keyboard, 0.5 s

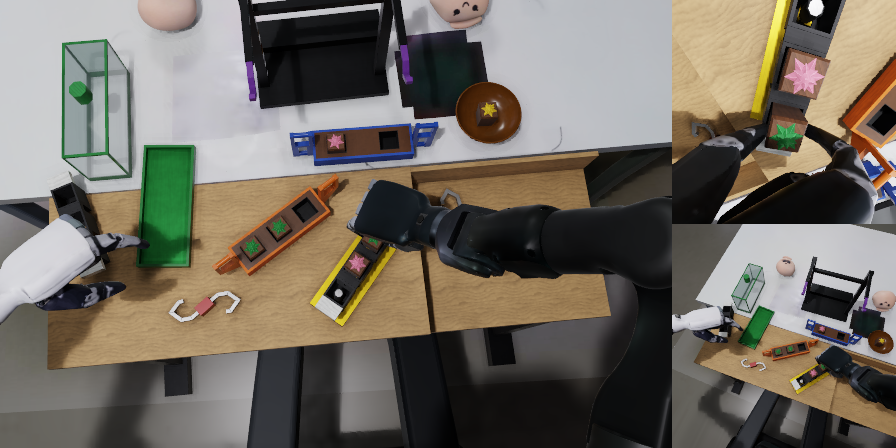R 57 933 200, -5 100 1, -95 -5 32, 27, tips -4 94 168, -4 140 185, -15 93 120, -33 96 122, -55 97 120. L -255 789 132, 60 80 -4, 54 -37 76, 52, tips -1 102 160, -1 177 166, 8 104 106, 27 105 107, 46 109 109. Camera 1014, 0 97 23, 100 0 0

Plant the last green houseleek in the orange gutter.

R> a8 r38 w6 e3 x27 L> z4
